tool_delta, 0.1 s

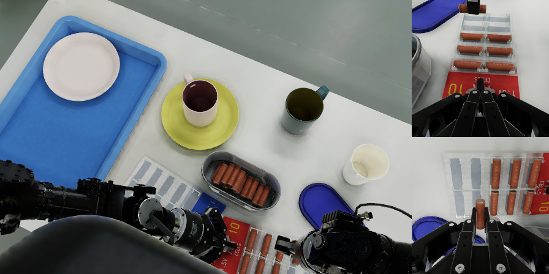R 190 943 73, -6 100 6, -95 -7 31, 14. L 52 983 93, 70 69 -16, -23 1 -97, 0. Camera 1000, 0 95 33, 100 0 0

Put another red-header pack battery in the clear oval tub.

R457540469493490509486 L500501500500497499500
